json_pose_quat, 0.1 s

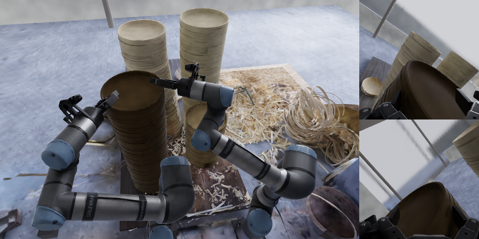R 456 192 800, 52 85 -5, 65 -43 -62, 88. L 385 372 798, 92 -36 -15, -20 -77 61, 88. Camera -244 202 1320, 67 -11 -74, -16 -99 0
{"right": {"position": [0.456, 0.192, 0.800], "rotation": [0.517, -0.713, -0.128, -0.455], "gripper": 0.088}, "left": {"position": [0.385, 0.372, 0.798], "rotation": [0.322, 0.749, 0.110, 0.568], "gripper": 0.088}}

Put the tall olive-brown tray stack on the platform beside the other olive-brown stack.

{"right": {"position": [0.457, 0.184, 0.801], "rotation": [0.515, -0.713, -0.123, -0.459], "gripper": 0.087}, "left": {"position": [0.395, 0.358, 0.801], "rotation": [0.329, 0.752, 0.095, 0.563]}}
